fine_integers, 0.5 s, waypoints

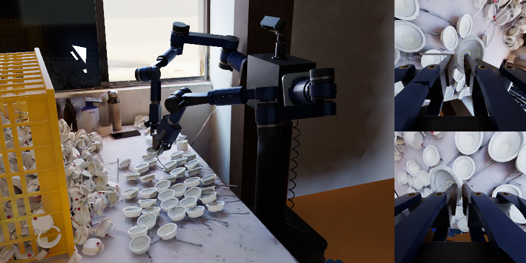R 531 -38 160, 14 40 -91, -39 -82 -42, 8. L 530 24 164, 20 -50 -84, 33 -78 54, 16. Camera 933 1618 845, -32 -88 -34, -94 34 0
53068,-3839,16001,-26461,5881,-754,775,52995,2415,16441,25272,5062,1378,1638

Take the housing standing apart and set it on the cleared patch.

52994,-3769,15986,-26499,5838,-740,359,52788,2968,17433,25340,5071,1363,1805
